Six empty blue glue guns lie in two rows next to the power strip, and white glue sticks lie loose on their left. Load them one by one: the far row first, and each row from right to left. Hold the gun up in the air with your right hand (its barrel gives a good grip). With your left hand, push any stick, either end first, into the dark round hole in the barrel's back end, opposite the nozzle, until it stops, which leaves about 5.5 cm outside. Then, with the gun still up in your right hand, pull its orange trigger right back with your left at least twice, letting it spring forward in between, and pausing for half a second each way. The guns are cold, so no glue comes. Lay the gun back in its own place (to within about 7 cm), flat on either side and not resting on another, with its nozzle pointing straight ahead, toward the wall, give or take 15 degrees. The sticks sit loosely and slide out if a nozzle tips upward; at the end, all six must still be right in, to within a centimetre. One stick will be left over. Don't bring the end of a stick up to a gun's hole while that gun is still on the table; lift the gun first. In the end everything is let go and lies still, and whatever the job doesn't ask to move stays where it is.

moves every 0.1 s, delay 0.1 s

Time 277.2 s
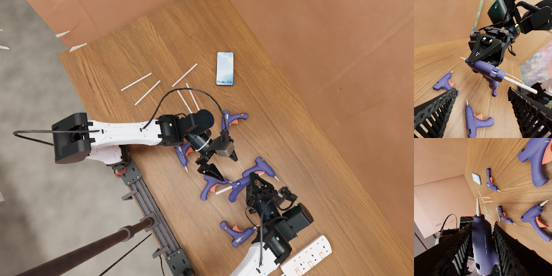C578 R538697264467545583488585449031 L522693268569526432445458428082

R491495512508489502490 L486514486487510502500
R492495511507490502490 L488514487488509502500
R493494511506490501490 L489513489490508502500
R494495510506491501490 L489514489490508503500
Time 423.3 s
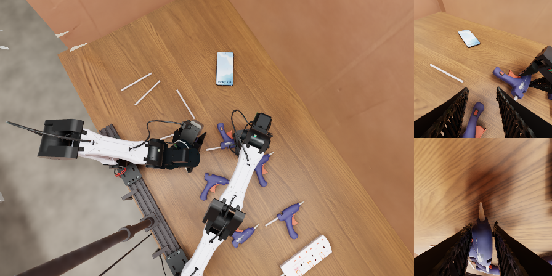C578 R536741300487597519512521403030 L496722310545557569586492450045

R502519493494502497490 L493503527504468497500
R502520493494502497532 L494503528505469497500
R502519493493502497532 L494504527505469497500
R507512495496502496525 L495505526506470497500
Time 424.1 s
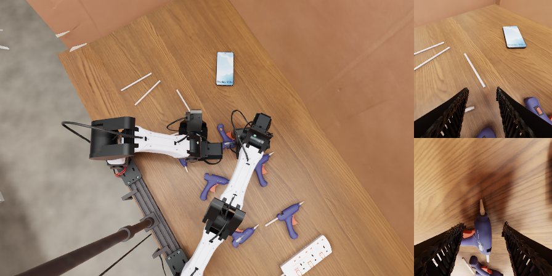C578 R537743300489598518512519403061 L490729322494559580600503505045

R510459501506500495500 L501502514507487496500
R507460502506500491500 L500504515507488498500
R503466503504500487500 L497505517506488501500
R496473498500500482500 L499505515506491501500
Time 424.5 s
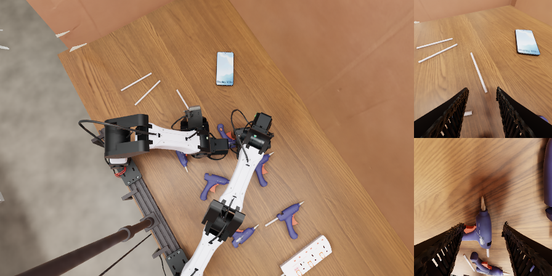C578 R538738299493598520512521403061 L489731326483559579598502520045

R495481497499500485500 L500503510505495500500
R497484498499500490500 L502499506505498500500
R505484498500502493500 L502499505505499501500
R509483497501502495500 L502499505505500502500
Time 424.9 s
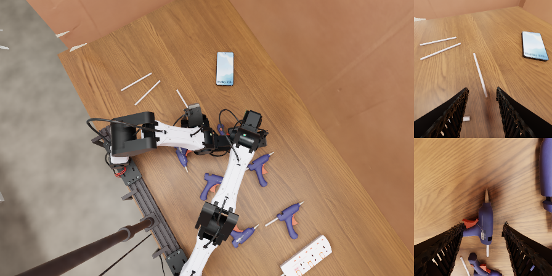C578 R534737299501598517517517403061 L489732327480558579597500525045

R509483498502502495500 L502499505505500503500
R508483498502502496500 L501499505504500502500
R506484499502502497500 L501498504503500501500
R504487499 L501498503
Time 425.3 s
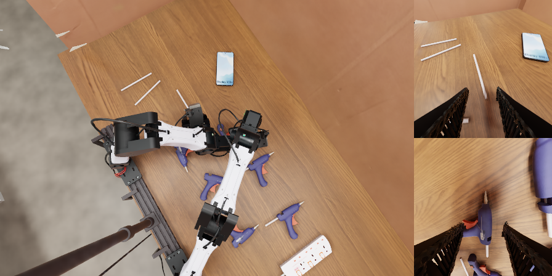C578 R535734299504598518516517403061 L489732328479556580597501525045

R502494499
hold
hold
R500502499
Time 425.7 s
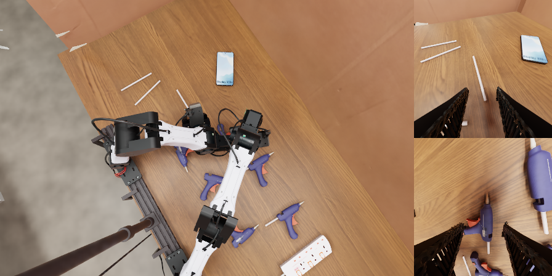C578 R536733299506598519515518403061 L489732328479555581597501525045

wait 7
L498508505500500497500
L496516511501499495500
L489522514501499496500
L483524515501500499500
L485523509500501504500
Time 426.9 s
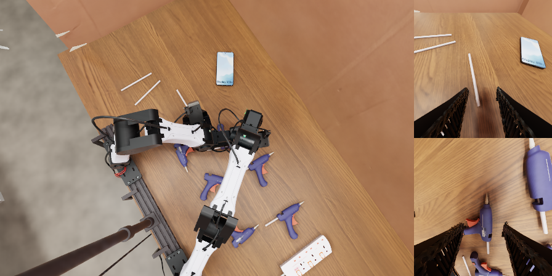C578 R536733299506598519515518403061 L490737333483556581595488528045

L487521503499502510500
L490519499499502511500
L492517499499502509500
L496511499499501506500
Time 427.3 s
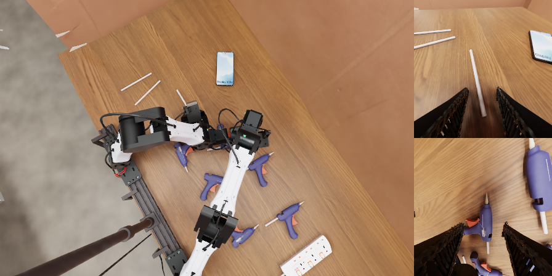C578 R536733299506598519515518403061 L487744334479556580596496528045

L498508499500501504500
L500506500500501503500
L500505500
L500506499
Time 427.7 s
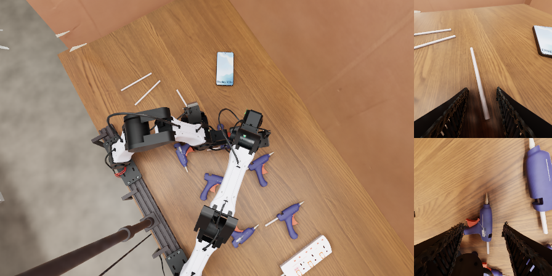C578 R536733299506598519515518403061 L487745334478554581596499527045

L499508498
L499507498498501502500
L498507497498501502500
L498507497497501502500
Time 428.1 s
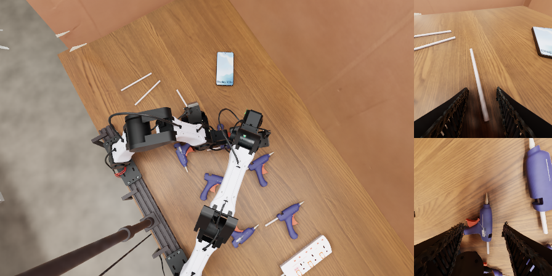C578 R536733299506598519515518403061 L487745335477553582596499527045

L498507497497501502500
L498508497497501502460
L498507497497501502460
L497507496497501502480
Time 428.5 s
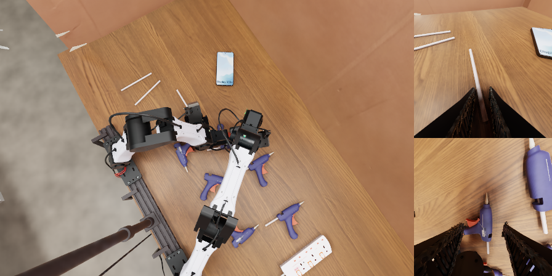C578 R536733299506598519515518403061 L487745335478553582596499527006

L496507496497500502495
L496507496497500502495
L497507496497500501495
L496495500
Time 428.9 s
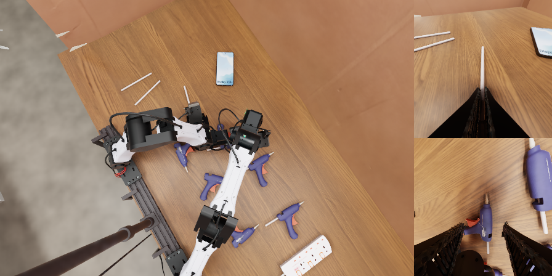C578 R536733299505598519515518403061 L487745335478552582596499526006

L493483503497502501495
L492474502498509500495
L492466502499515499495
L495459501502521500495
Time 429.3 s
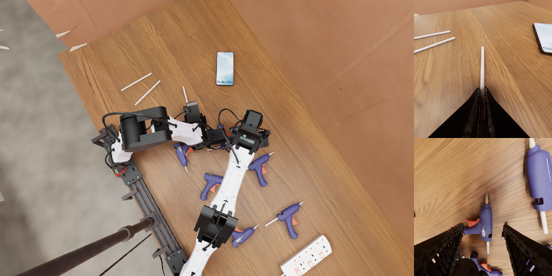C578 R536733299505598519515518403061 L485743334484557580598500520006

L495456500505524502495
L492458499506525504495
L491460498506526505495
L491462497506526506495
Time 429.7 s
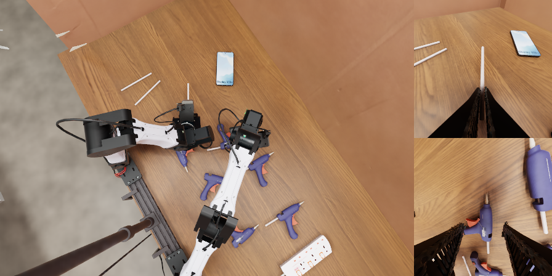C578 R536733299505598519515518403061 L484732333511556582599494491006

L491464496506525506495
R496501500498500496500 L491466495506525505495
R493502500497500493500 L492466495506525503495
R488502499495500486500 L493467494506525502495
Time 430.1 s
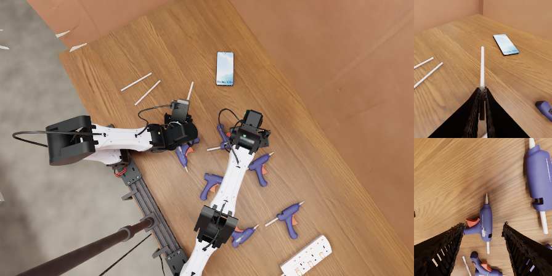C578 R536733299507598518515517403061 L482724331528554579595496469006

R483503499492500481500 L495468493506526502495
R479497499492500478500 L495469492505526501495
R482491500493501476500 L495471491505527501495
R489492497494502478500 L496471490505527500495
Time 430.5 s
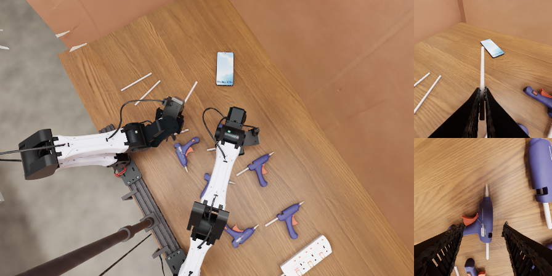C578 R528736300522597510519506402061 L480715330547552571584497446006

R495491497495503480500 L498473488504527500495
R500492496497503485500 L500480489504521500495
R503494497498502489500 L503478490504519498495
R504495498499501492500 L502475492504517497495
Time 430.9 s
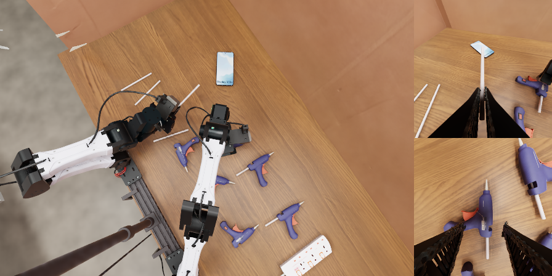C578 R526735299535594506518500402061 L478711327560553559571499429006

R502496498499501494500 L501473494504515496495
R500497499499500496500 L504469495505513494495
R499497499500500496500 L505466495506512493495
R498498500500499497500 L503466496506510493495
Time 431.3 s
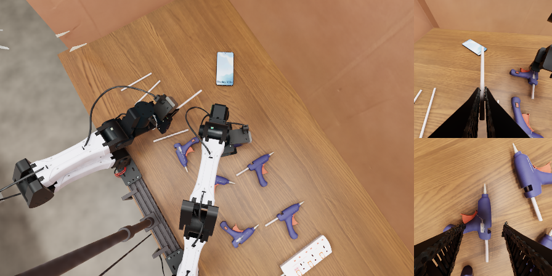C578 R527734299538592505517499401061 L477710326567555550561498421006

R498498499 L502466497506508494495
R500496501 L501467498506508494495
R501496501 L502469499506505494495
R501496501 L502472500506503494495
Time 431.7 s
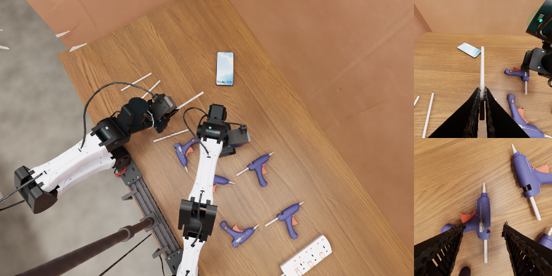C578 R527735298539592504518497402061 L477707325571554545554498416006

R500496501 L501475500506501495495
R500496501 L500476502506500495495
R500496501 L500476503506499495495
R500496501 L500476503506499495495
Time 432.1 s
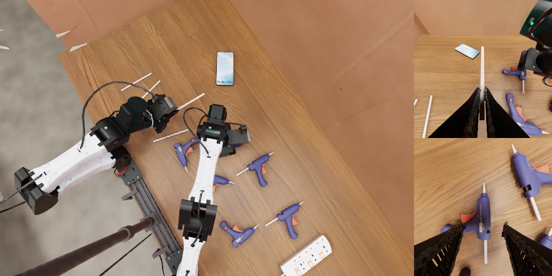C578 R527735298539592504518497402061 L477706324573553543552498415006

R500496501 L500481503504499496495
R500496500 L499490503502499498495
R500496500 L498497502
R500497500
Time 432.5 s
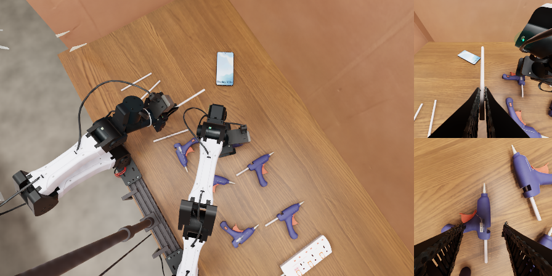C578 R527734299539592505518498402061 L477701325574549546553499415006

hold
hold
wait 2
R509504502502500501500
R519507504504500501500
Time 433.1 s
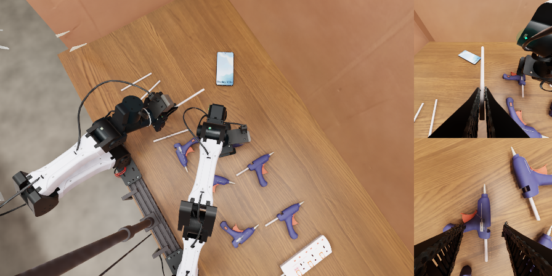C578 R527734300540591508518500402061 L477701325574549546553499415006

R528514505506500502500
R536520503507500503500
R527515499503499503500
R512518496500498503500
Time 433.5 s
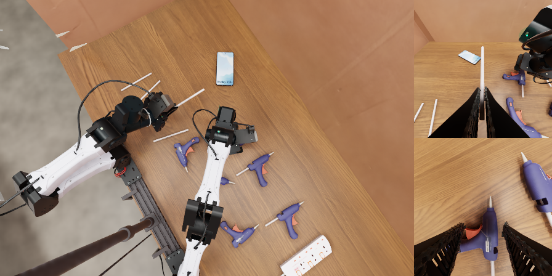C578 R537739301539591514516508402061 L477701325574549546553499415006

R502521499500498502500
R497522499499498502500
R497518498499499502500
R498515499
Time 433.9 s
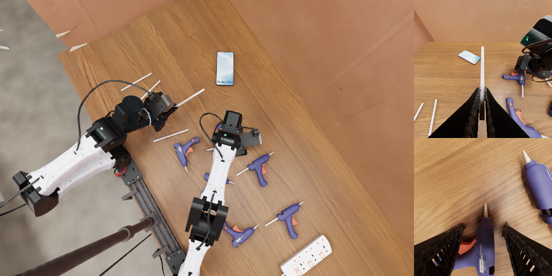C578 R538743301539591515516510402061 L477701325574548546553499415006

R497515498
R498513499
R498513499
R498513499
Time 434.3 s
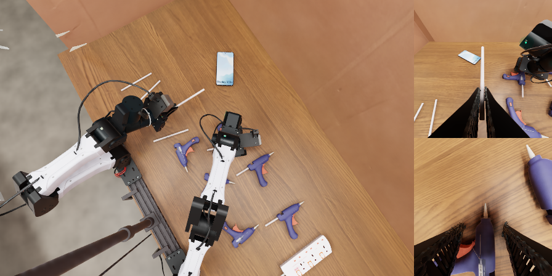C578 R538745301539591516516510402061 L477701325574548546553499415006

R498515498498499502500
R498514498498499502500
R498513498497499502500
R498512498497499502500
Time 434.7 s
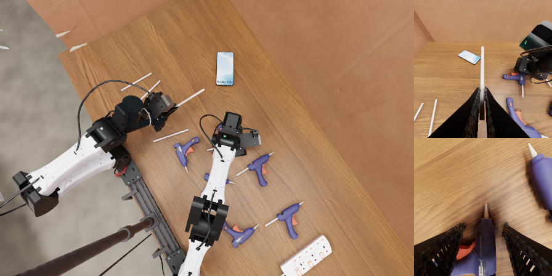C578 R538745301539591516517510402061 L477701325574548546553499415006

R498512498498499502500
R498512498498499502500
R498512498498499502500
R499511498498500502460
R499511498498500501460
